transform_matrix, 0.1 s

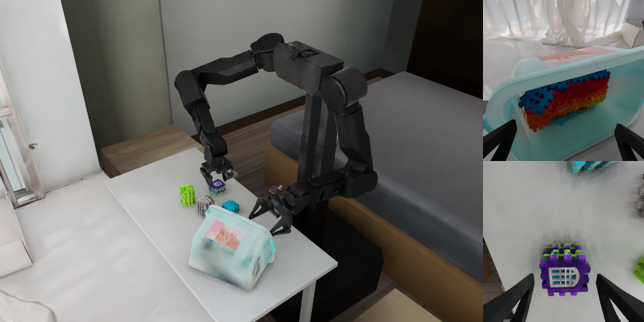R 350 -81 50, 0 0 -100, 100 1 0, 68. L 414 296 139, 94 -1 -33, -2 -100 -2, 99. Camera 1037 1097 1081, -47 -68 -56, -83 56 0
right matrix: -0.006 1.000 0.001 0.350 1.000 0.006 0.004 -0.081 0.004 0.001 -1.000 0.050; gripper: 0.068
left matrix: 0.332 -0.015 0.943 0.414 -0.021 -1.000 -0.009 0.296 0.943 -0.017 -0.332 0.139; gripper: 0.099

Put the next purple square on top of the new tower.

right matrix: -0.010 1.000 -0.001 0.349 1.000 0.010 0.011 -0.082 0.011 -0.001 -1.000 0.077; gripper: 0.069
left matrix: 0.333 -0.016 0.943 0.414 -0.023 -1.000 -0.009 0.296 0.943 -0.019 -0.334 0.139
